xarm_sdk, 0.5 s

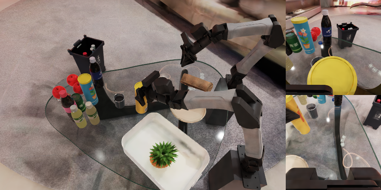R 341 -222 161, 68 19 -71, 27 -96 0, 18. L 541 14 132, 79 -50 -36, -54 -84 0, 73. Camera 440 590 869, 10 -61 -78, -99 -16 0
right.set_servo_cartesian([341.2, -221.6, 160.6, -179.7, -45.0, 15.2])
right.set_gripper_position(204)
left.set_servo_cartesian([540.8, 14.2, 131.7, -179.8, -69.0, -32.9])
left.set_gripper_position(841)

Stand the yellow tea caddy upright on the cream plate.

right.set_servo_cartesian([341.4, -221.6, 160.7, -179.7, -45.1, 15.2])
right.set_gripper_position(816)
left.set_servo_cartesian([540.9, 14.5, 132.7, -180.1, -69.1, -32.8])
left.set_gripper_position(696)
